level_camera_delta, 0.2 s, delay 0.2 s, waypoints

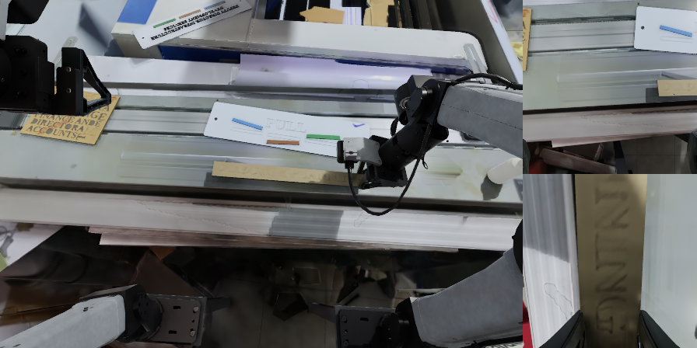R 215 527 230, -27 96 -6, 9 9 99, 34. L -255 242 226, 5 87 49, 100 -1 -8, 98. Camera 565, -2 91 42, 100 3 0

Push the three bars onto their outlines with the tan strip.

R509468564515504497466 L500500500
